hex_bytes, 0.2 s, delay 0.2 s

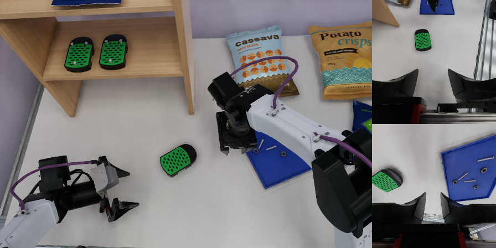R 69 793 330, -7 98 17, 99 5 9, 40. L -210 794 227, 86 38 33, 36 -2 -93, 83. Camera 852, -7 88 46, 100 8 0

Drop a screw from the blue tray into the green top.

8318928167CE7999C89298008008008008008000C3
